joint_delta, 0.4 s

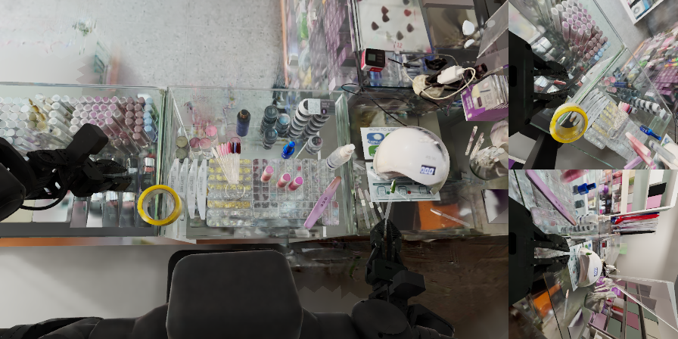R joints 139 -67 -47 -142 -26 -51 -71, 211 -411 77, 89 -29 -35, -28 -96 7, 8. L joints 87 89 94 -134 85 66 -12, 342 270 51, 24 -37 -90, -75 -66 7, 23. Camera 146 3 860, 25 -9 -96, -1 -100 9

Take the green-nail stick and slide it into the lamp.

R522477465493309485557492 L516454493433255509306499
